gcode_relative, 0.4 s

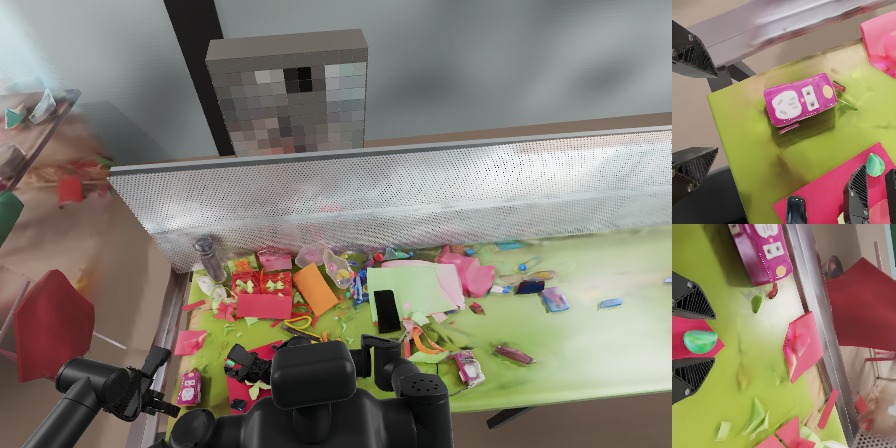R 307 309 33, 36 71 -60, 89 -46 -1, 36. L 144 454 149, 3 -1 -100, -30 -95 0, 65. Camera -117 -53 1264, 63 -2 -77, -7 -100 -3

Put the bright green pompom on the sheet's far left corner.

T1 G91 G1 X0.9 Y0.9 Z2.4 A0.2 B-0.2 C0.1 S37.1
T2 G91 G1 X0.0 Y0.0 Z0.0 A0.0 B0.0 C0.0 S65.5
